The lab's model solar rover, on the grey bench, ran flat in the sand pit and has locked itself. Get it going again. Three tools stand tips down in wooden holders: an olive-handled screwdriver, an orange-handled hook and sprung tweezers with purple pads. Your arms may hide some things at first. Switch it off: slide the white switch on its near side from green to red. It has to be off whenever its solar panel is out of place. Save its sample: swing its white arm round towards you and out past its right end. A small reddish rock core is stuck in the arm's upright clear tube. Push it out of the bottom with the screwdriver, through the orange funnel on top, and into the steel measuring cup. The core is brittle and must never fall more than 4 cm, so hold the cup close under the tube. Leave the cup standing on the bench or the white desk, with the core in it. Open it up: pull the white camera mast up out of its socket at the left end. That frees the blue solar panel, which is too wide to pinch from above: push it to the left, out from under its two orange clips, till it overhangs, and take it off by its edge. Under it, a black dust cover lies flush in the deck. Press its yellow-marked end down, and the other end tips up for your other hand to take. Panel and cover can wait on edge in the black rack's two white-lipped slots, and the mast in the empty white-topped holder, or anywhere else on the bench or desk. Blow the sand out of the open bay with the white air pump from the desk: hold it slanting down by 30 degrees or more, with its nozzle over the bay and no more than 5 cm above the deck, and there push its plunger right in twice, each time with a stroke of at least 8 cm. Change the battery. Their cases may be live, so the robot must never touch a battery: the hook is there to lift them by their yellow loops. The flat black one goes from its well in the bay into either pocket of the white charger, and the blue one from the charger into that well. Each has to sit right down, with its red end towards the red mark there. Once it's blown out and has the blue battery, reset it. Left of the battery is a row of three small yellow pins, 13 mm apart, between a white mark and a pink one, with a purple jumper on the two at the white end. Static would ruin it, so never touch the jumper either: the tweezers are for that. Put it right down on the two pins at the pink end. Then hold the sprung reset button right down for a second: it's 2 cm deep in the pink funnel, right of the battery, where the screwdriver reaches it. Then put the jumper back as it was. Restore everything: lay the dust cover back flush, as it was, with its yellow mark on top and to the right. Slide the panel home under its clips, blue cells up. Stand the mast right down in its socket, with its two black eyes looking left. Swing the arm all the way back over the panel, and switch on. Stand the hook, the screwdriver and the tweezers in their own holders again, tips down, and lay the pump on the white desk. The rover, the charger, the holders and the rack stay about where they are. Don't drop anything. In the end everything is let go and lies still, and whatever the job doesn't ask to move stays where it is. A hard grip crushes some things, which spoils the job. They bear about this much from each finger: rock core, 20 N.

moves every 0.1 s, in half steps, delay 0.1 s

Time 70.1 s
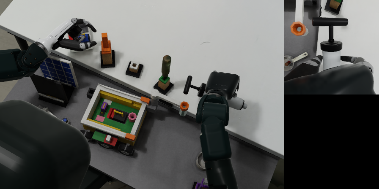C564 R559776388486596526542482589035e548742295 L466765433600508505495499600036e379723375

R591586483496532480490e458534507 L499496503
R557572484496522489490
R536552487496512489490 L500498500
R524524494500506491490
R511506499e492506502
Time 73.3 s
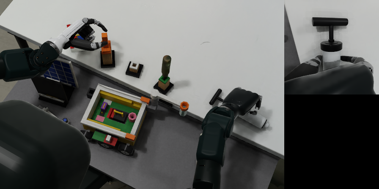C564 R576794386503597525554477581035e536749299 L474765433600508504496500600038e386725377

hold
hold
hold
hold
hold
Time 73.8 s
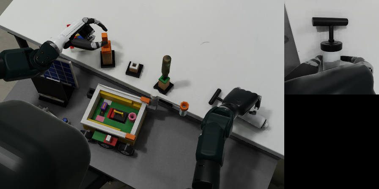C564 R575794386503597525555477581035e536749299 L474765434600508504496500600038e386725377

hold
R499502498498500501527 L499502498500500500460
R500502500498502501527 L499504498500500500460
R500500500500500500516 L499504498500500500489
R503496501502500499505 L499504498500500500489
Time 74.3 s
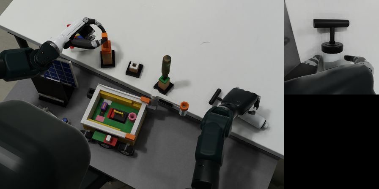C564 R574795386502597524554478581051e536750299 L475765434600508505495499600015e386725377

R507476496 L499502498500500500489
R510456492
R511446491504498503500e509502488
R510446490506496506500e512504484
R509454479513486523500 L499480498
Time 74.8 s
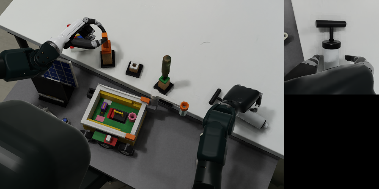C564 R574786385500597525553479582051e539750295 L474765434600508505495499600015e385724377

R512462468519476535500 L498456501
R530454447528480542500 L499440503
R533448436533486548500 L500430504
R531450432533498550500 L500430504
R528454432528508555500 L499434503
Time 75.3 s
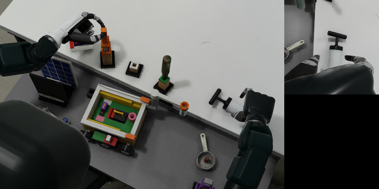C564 R574773376456577545547477585051e547751284 L475755433600509505495501600015e383718378

R519458439522514561500e521510440 L499434503
R515462446518518561500e515510448 L498436501
R517470449510516554500 L504452470503508498490
R511472457509514552500 L511468441503516498490
R507480471507512537500 L515498404500524500490
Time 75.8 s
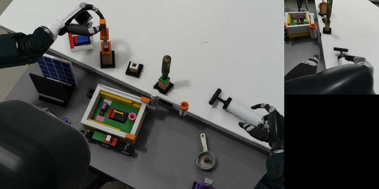C564 R577762363431536563566496575051e550754273 L477743425600507498502500600015e379713378

R504486482505508525500 L514520382500528500490
R500492491502502515500 L514536369498530501490
L516542368496528500490
L516538368497528499490
L515536366497528499490
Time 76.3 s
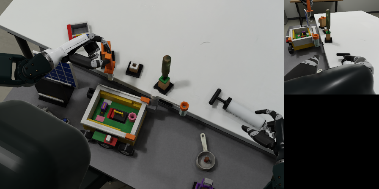C564 R577761361430530565568500573051e549755272 L480750395596508474526499597015e376716376

L514534378496524500490
L512534390496522500490
L507542434497514499490
L501554469
L498556492
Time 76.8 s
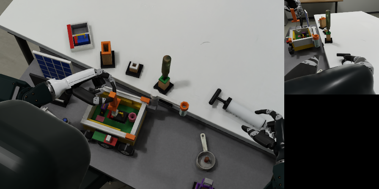C564 R577761361430529565568501573051e549755272 L483758377592507462538500592015e377722374

L499554494
L500532496
L500512496
hold
hold
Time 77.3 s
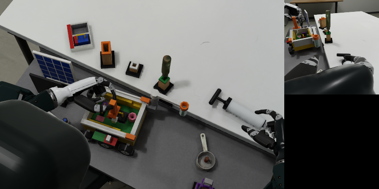C564 R577761361430529565568501573051e549755272 L482766376592507462538501593015e378727373

hold
L502500503502498499490
L505502509
L506506510
L507508508
L509504511
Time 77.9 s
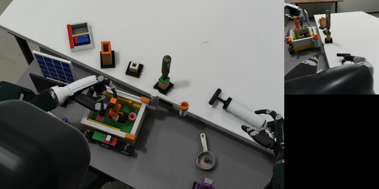C564 R577761361430529565568501573051e549755272 L483767379593507464536500593015e379727373

L510502513
L509500516
L510496517
L507484512
L504470507
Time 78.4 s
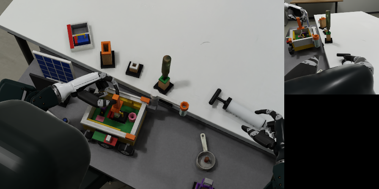C564 R577761361430529565568501573051e549755272 L485767382593507464536500593015e380727374

L500468504
L499468503
L499458503
L500444500
L499434503
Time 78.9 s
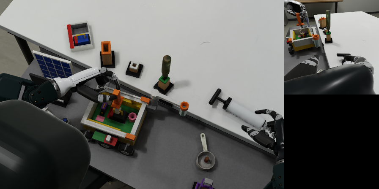C564 R577761361430529565568501573051e549755272 L485757382593507464536501593015e379721376

L499432503
L499440503
L500448500
L500470500
L500486500
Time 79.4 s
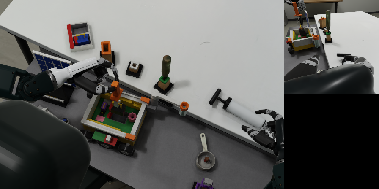C564 R577761361430529565568501573051e549755272 L485747382593507463537500593015e377715377

L498496501
hold
hold
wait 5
L496496514501498502490
L492492527
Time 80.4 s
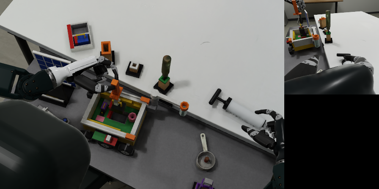C564 R577761361430529565568501573051e549755272 L484746383593508463537500593015e376712377

L481478556502496499490
L471468580502494499490
L462460601502490499490
L460456609502488499490
L459458612503486498490
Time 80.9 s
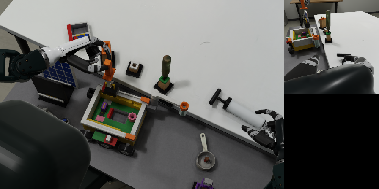C564 R577761361430529565568501573051e549755272 L478740400594508467533502595015e373707376

L459458612503484498490
L457464611502484499490
L457466611503482501490
L457478611503478501490
L458486610502476499490
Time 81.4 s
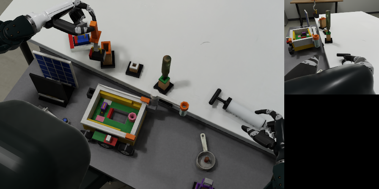C564 R577761361430529565568501573051e549755272 L467732427598509482518501598015e372704376

L456506607502474499490
L458520601502474499490e523534508
L459538594499474498490e527544508
L454554590497472499490
L459566571497474502490
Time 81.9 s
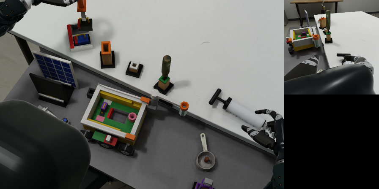C564 R577761361430529565568501573051e549755272 L454738455599508509491500600015e377709377

L467566555498478501490
L479552532500486500490
L488540516500490500490
L492522507
L499508503
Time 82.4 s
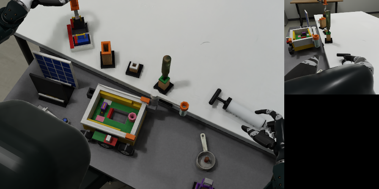C564 R577761361430529565568501573052e549755272 L450747461598508518482501598015e380714378

hold
hold
hold
hold
hold
hold
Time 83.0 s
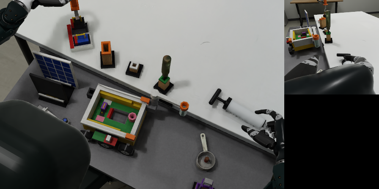C564 R577761361430529565568501573052e549755272 L450747461598508518482501598015e381715378

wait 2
L500504500
L499508503497500499490
L499506503
hold
L503510496
L503518496
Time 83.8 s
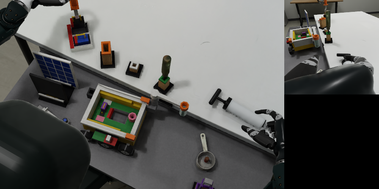C564 R577761361430529565568501573052e549755272 L449747462598508519481500598015e382716378

L503526496
L503528496
L503530496
L503530496
L502522495
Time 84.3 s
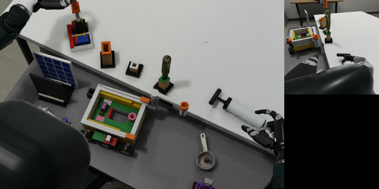C564 R577761361430529565568501573052e549755272 L450753462598507519481501598015e384719378

L502520495
L500520496
L502522495
L503516496
L502516495
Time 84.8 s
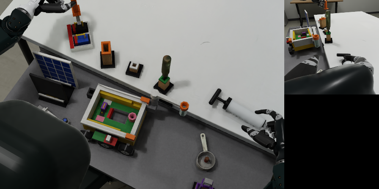C564 R577761361430529565568501573052e549755272 L450756462598507519481501598015e385722377

L502518495e502520495
L501522493e502524492
L502518495
L500514496
L500508496
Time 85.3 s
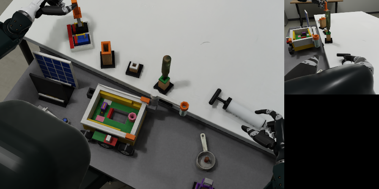C564 R577761361430529565568501573052e549755272 L450758462598506519481500598015e385724377

L500506496
L499506498
L497506499
L501504497
hold
hold
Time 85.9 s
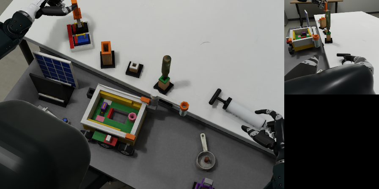C564 R577761361430529565568501573052e549755272 L450759461598507519481501598015e385725377

hold
L496500493
L495500487500498500490
L496500481
L499498478
L500486484
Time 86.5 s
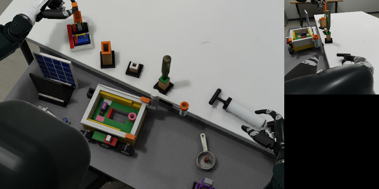C564 R577761361430529565568501573052e549755272 L451759457598508518481502598015e382723376

L501472493
L497454502
L497438504
L503440480
L507450455503502498490
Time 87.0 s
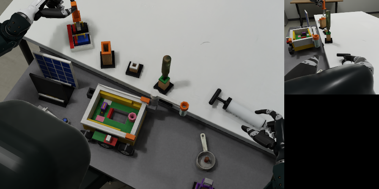C564 R577761361430529565568501573052e549755272 L451751455598508519481502598015e377720375

L508490441
L506520444
L503546464
L502556483e503540489
L499534498e505530493
